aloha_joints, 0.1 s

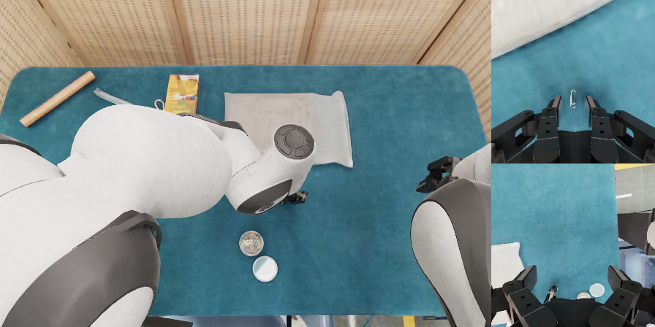R joints 1 -41 -1 -152 0 112 46, 334 -247 316, 2 1 -100, -100 1 -2, 85. L joints -7 21 -23 -137 20 155 -79, 416 -18 33, 0 1 -100, -23 -97 -1, 29. Camera 164 23 869, 37 6 -93, 15 -99 0
[-0.123, 0.371, -0.402, -2.394, 0.357, 2.712, -1.378, 0.34, 0.019, -0.722, -0.012, -2.659, 0.001, 1.957, 0.797, 1.00]

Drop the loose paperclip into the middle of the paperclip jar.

[-0.135, 0.386, -0.384, -2.403, 0.378, 2.737, -1.394, 0.34, 0.019, -0.722, -0.012, -2.659, 0.001, 1.957, 0.797, 1.00]
